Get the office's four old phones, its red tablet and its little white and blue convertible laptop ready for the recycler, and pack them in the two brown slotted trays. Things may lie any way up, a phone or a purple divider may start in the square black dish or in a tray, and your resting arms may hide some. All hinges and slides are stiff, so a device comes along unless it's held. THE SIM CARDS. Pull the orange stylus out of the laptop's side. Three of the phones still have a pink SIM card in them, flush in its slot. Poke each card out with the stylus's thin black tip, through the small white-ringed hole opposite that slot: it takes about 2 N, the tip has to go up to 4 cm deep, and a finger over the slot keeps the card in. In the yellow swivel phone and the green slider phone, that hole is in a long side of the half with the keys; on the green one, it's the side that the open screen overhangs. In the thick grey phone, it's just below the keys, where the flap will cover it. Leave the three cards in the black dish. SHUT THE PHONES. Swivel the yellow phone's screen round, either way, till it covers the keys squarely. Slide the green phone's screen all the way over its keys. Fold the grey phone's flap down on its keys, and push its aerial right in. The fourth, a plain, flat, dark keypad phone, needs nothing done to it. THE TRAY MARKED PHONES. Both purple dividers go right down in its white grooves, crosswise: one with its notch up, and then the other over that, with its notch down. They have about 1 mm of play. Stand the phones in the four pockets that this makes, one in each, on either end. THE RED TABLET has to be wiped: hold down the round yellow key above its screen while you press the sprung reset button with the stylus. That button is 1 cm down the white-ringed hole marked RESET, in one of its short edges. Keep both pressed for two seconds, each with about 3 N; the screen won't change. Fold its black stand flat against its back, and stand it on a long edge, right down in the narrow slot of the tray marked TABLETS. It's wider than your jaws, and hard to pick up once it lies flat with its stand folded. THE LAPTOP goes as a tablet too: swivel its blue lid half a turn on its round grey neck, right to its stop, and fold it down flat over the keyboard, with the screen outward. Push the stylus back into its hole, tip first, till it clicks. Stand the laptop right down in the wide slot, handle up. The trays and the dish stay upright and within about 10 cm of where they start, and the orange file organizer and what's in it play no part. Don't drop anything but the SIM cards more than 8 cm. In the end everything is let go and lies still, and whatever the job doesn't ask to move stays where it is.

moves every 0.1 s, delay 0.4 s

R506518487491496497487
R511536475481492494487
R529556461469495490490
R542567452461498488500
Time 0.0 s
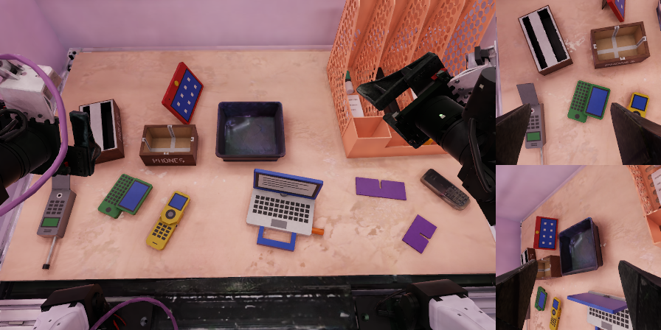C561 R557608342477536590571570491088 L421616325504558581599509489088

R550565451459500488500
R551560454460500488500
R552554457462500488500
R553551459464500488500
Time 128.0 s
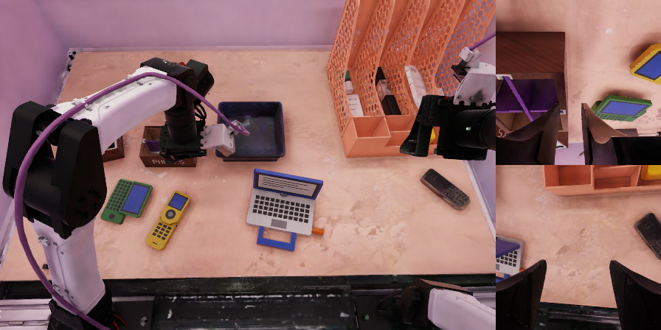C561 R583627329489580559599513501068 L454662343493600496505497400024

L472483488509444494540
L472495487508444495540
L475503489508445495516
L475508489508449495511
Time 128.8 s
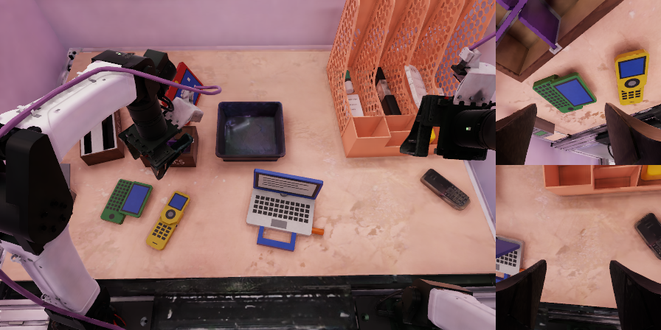C561 R583627329489580559599513501068 L443656334498600498579501439076

L494495500505491499500
L497490507506495499500
L498489508506497499500
L497489507506497499500
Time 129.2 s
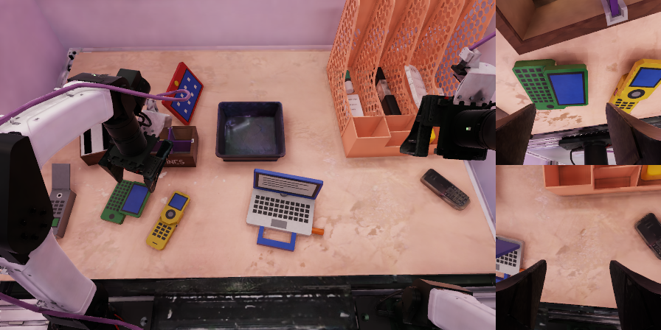C561 R583627329489580559599513501068 L435663326498600495595500470077

L497489507506498499500
L497490506505498499500
L498493505504499500500
L499497503
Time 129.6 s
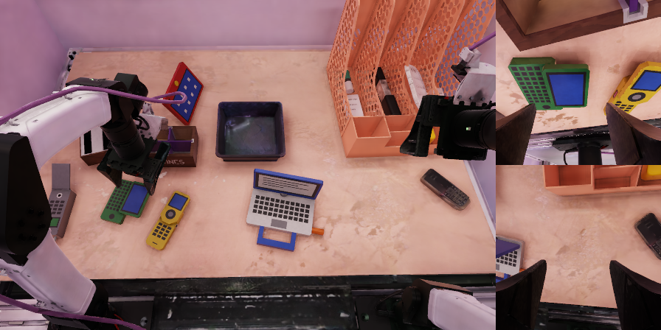C561 R583627329489580559599513501068 L435664326499600495597500474077

L500500502
hold
hold
hold
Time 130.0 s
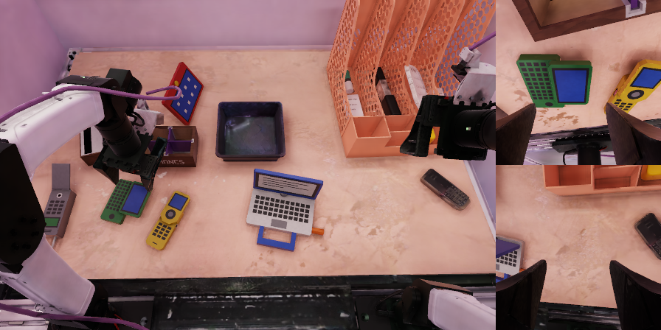C561 R583627329489580559599513501068 L434661327500600499597500476077

hold
L500509500
L500516500500501500500
L500522499
L500524496
L500523496
L500522497497501500500
L499519496496501500500
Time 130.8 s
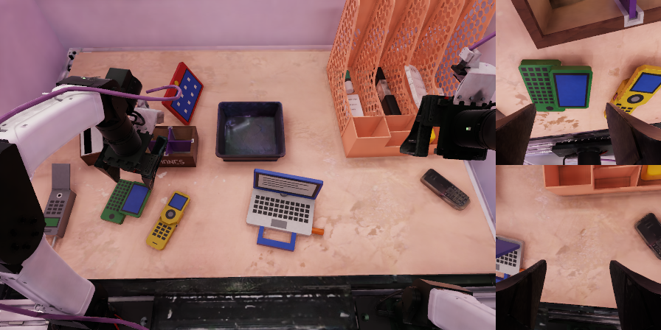C561 R583627329489580559599513501068 L434662328500600502597501476077

L499520495496501500500
L499520494495501500500
L499522493495501500500
L499522493495501500500
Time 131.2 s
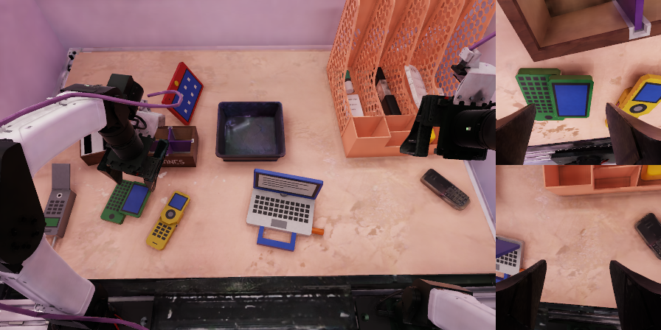C561 R583627329489580559599513501068 L434666328500600504597501476077

L499519492495501500500
L499516492495501500500
L499513492496501500500
L499513492495501500500
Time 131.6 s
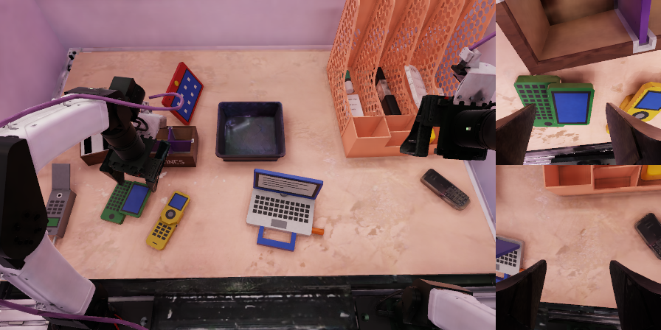C561 R583627329489580559599513501068 L434668329500600504597501476077

L499513491495501500500
L499512492495501500500
L499510492495501500500
L499506494497500500500
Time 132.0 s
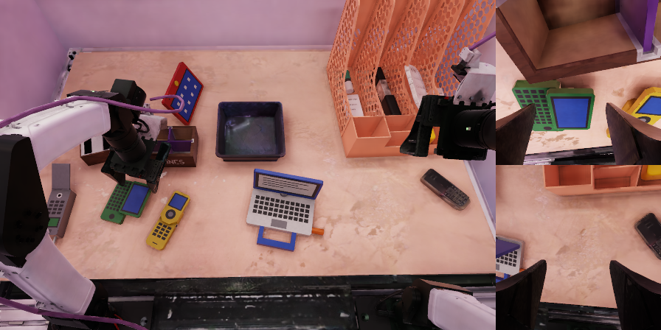C561 R583627329489580559599513501068 L434670329500600504597501476077

L500502497499500500460
L500500499500500500460
L500499500500500500460
L500499501500500500460
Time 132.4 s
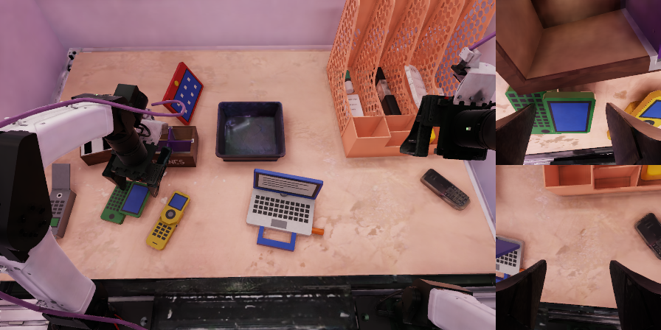C561 R583627329489580559599513501068 L434672327500600500597500476077

L500499501500500500460
L500499501500500500460
hold
hold
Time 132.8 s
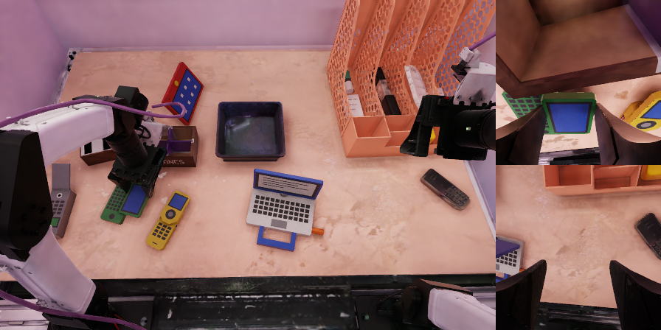C561 R583627329489580559599513501068 L434673327500600499597500476052

hold
hold
hold
L500499502
L500499502
L500499502
L500499502
L500499502
L500499502
L500499502
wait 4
L500485492497497501490
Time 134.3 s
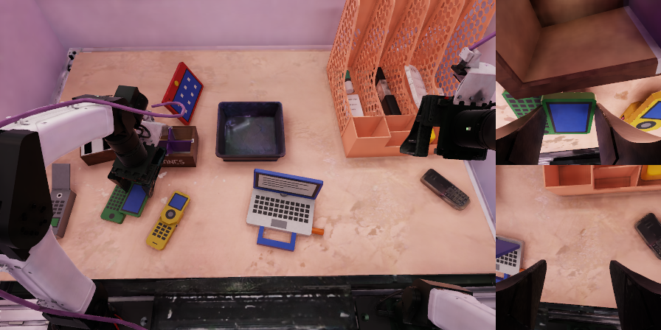C561 R583627329489580559599513501068 L434673327500600500597500476052

L500470484493493501490
L513457479493483502490
L525448475494473502490
L546450475499463501490
L563453478503456500490
L577469479505451498490
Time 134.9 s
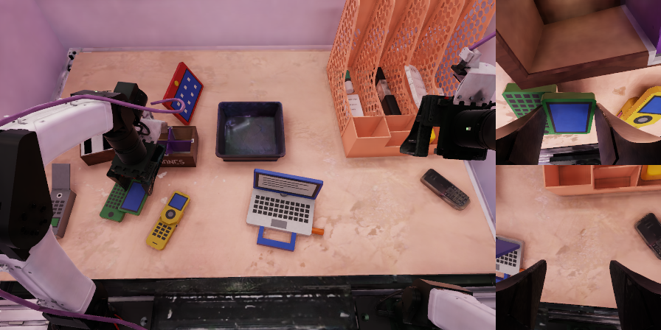C561 R583627329489580559599513501068 L434670327500600498598500478052

L582483481506446496490
L576500479503448495490
L569513478502450495490
L556524478501459496490
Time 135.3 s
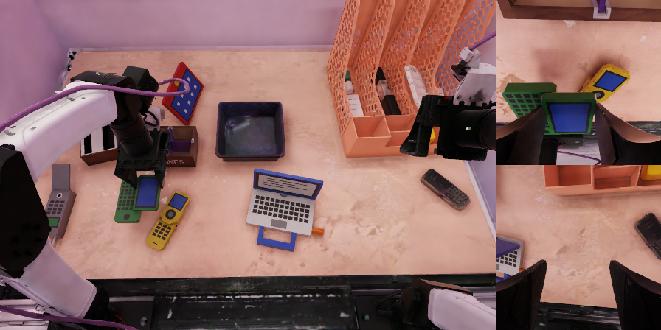C561 R583627329489580559599513501068 L447657324500600500600500508052

L549529479501466497490
L532532482500477499490
L520537484498485501490
L505536484496491503490
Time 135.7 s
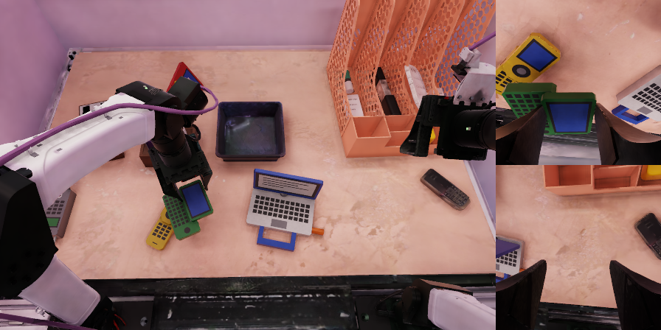C561 R583627329489580559599513501068 L470658318503600503589496546052

L497532484495494504490
L496520487497497503490
L498511491498498502490
L499507492
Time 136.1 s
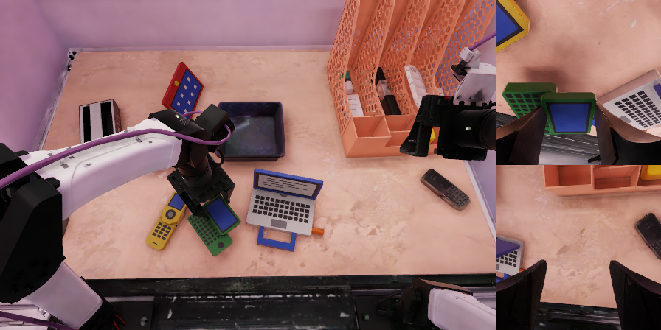C561 R583627329489580559599513501068 L480666312503600503578496563052

L498507491
L498506490
L498506491
L498506491499499502521
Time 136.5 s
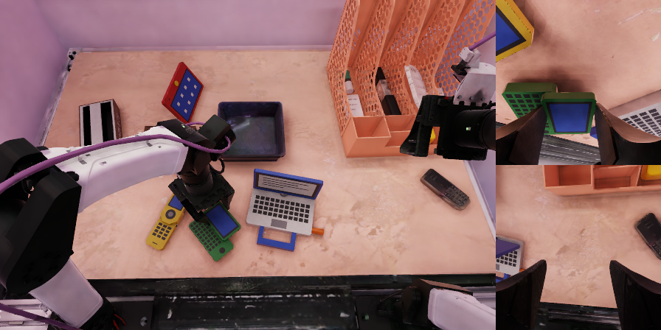C561 R583627329489580559599513501068 L480671311502600501576498565052

L498504494499499502521
L499502496500500501520
hold
hold
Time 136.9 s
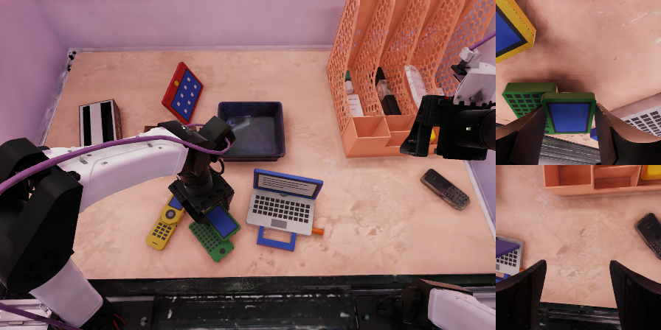C561 R583627329489580559599513501068 L479672311501600500575499566052

hold
hold
L495492495498500502500
L490484489495500504500
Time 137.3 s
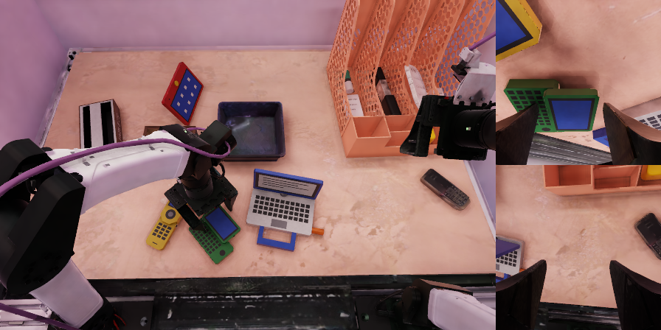C561 R583627329489580559599513501068 L479673309500600499575500566071

L491469496499504503500
L496455506504508501500
L491450514510526498500
L482453516515542497500
L470466513516553500500
L464475514518557501500
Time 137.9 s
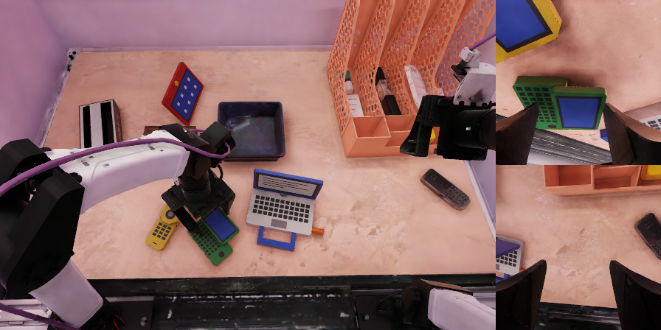C561 R583627329489580559599513501068 L478671307498600496575505566071

L460488514518556503500
L460498513519555503500
L463505513518551503500
L465510513517547502500
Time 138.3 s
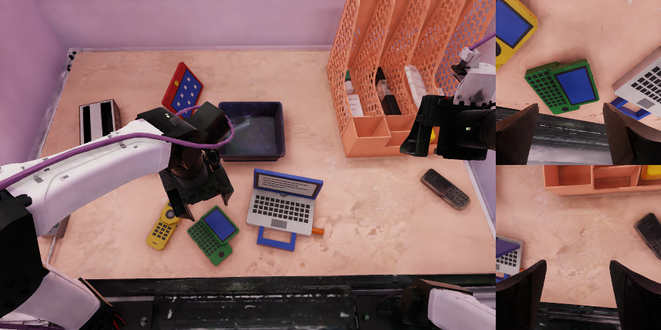C561 R583627329489580559599513501068 L475659311504600509593493537071

L469512508512537502500
L472514502508529503500
L484507503506520501500
L494501506505513499500
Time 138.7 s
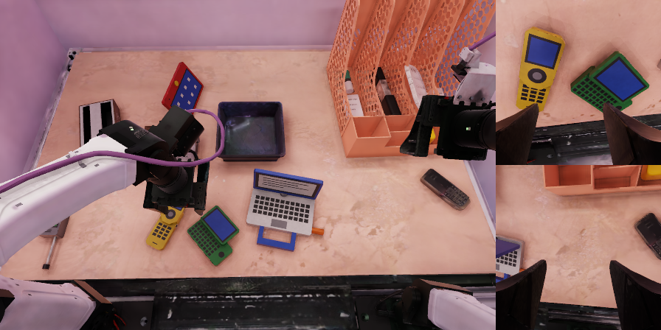C561 R583627329489580559599513501068 L463659310507598518599495489071

L501495511505507498500
L502494511505504497500
L502495510504502497500
L502495509504502497500
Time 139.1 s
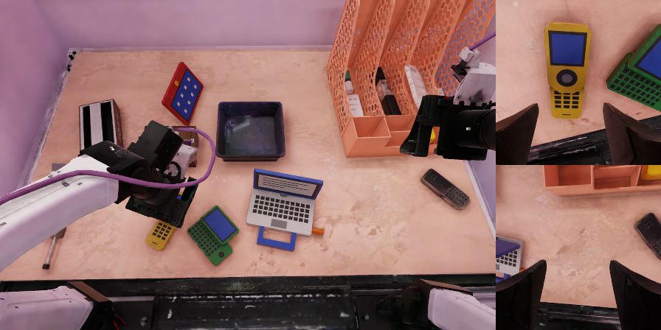C561 R583627329489580559599513501068 L454664308507598519594500465071

L502495508503501497500
L502495506503501498500
L502497504
L502498503
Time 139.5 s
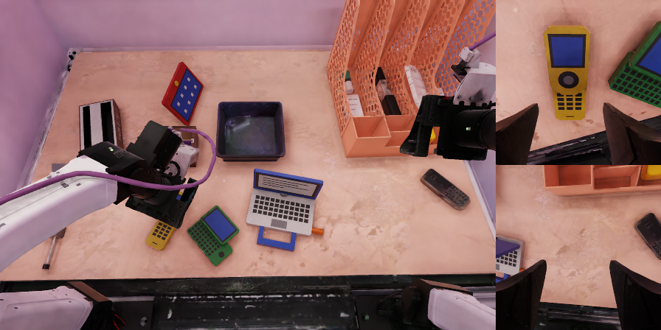C561 R583627329489580559599513501068 L454665309509597521592500460071

L501499502
hold
hold
L501508502
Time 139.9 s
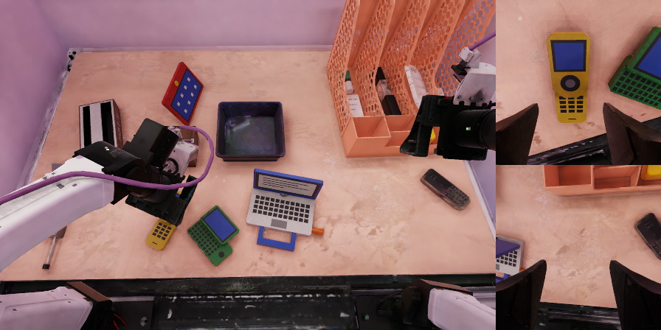C561 R583627329489580559599513501068 L454664310511597523591500459071

L501515504
L501520504
L499525500
L498525497497499502500
L498522497497499502500
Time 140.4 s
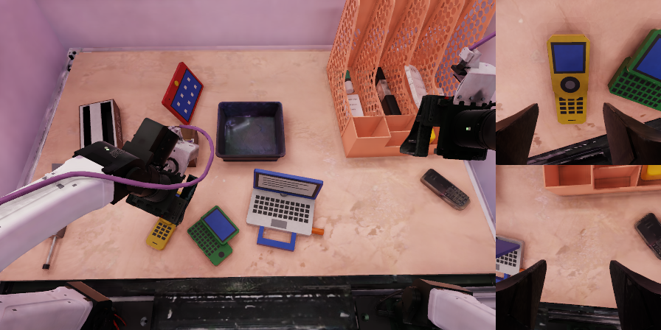C561 R583627329489580559599513501068 L455664311511596524591499459071

L498517498498499502500
L498517497497499502500
L497518495497499502500
L496519494497499502500
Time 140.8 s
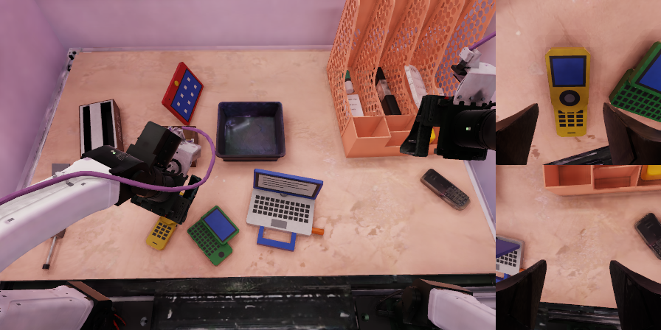C561 R583627329489580559599513501068 L455668313512596525591499459071

L496520494497499502500
L496516494497499502500
L496514495497499502500
L496511494497499502500
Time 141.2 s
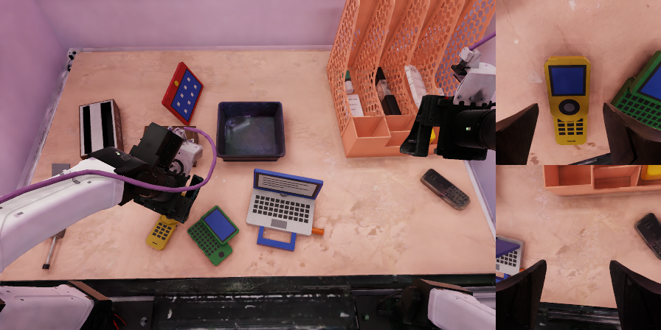C561 R583627329489580559599513501068 L456670314512596526591499459071

L495511493496499503500
L495511492496499503500
L495511492496499503500
L495510493496499502500
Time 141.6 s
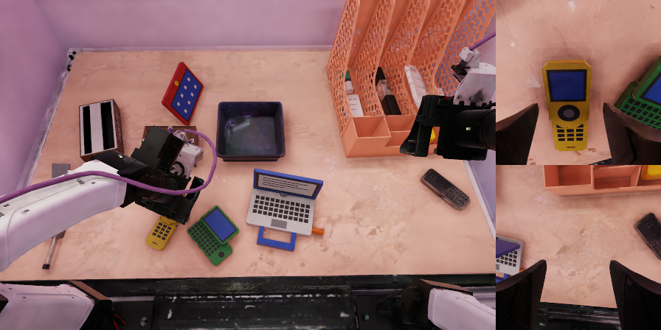C561 R583627329489580559599513501068 L456671314513596527591499459071

L496506495
L498502498499499501460
L499500500500500501460
L499500500500500500460
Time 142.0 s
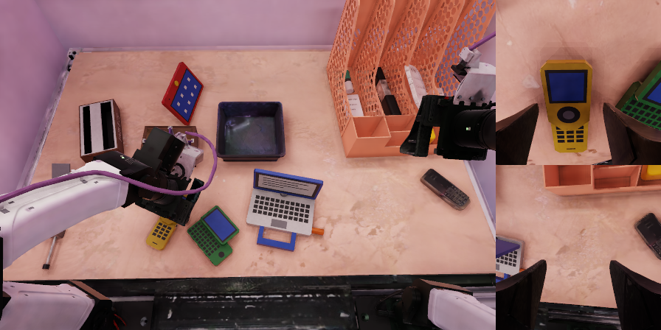C561 R583627329489580559599513501068 L456673313512596525591499459071

L500500500500500500460
L500499500500500500460
L500499500500500500460
hold
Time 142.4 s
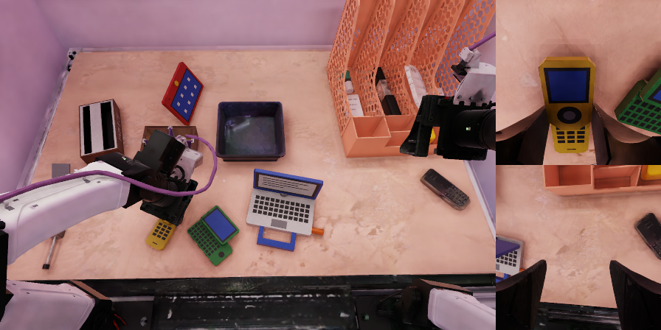C561 R583627329489580559599513501068 L455674312511597523591499459044

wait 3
L500487491496504500490
L499473483492508500490
L499461492495522498490
L502452507501536495490
L499460523507547494490
L496472529509554496490
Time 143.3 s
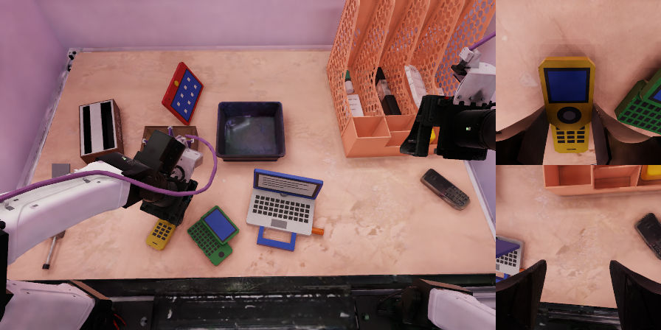C561 R583627329489580559599513501068 L455674311510597521591499459044

L492492531509552499490
L492505533510548501490
L494520523505537501490
L498527516503527499490
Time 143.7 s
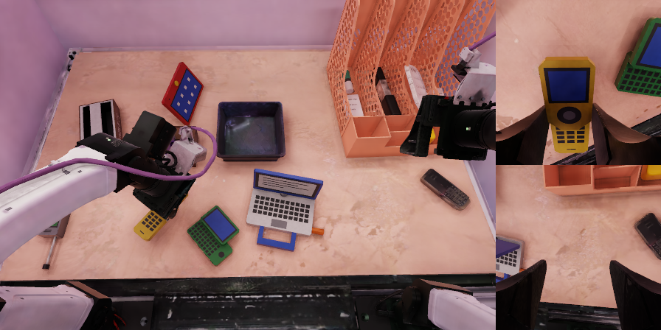C561 R583627329489580559599513501068 L454664315517597518577498436044

L501526505500518498490
L502524494497511498490
L503514494497507498490
L505506498499505497490
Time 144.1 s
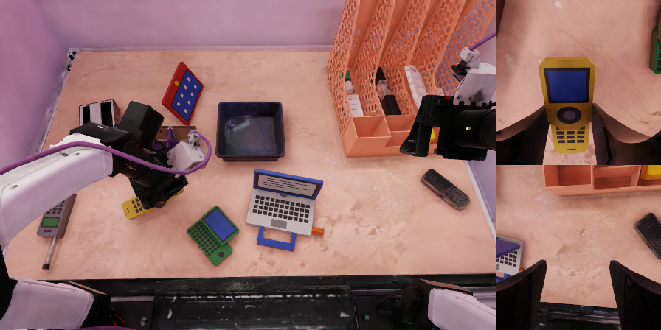C561 R583627329489580559599513501068 L449667321521597514547503412044

L506502501500504497490
L506501501500503497490
L506501499500503497490
L506501499500502497490
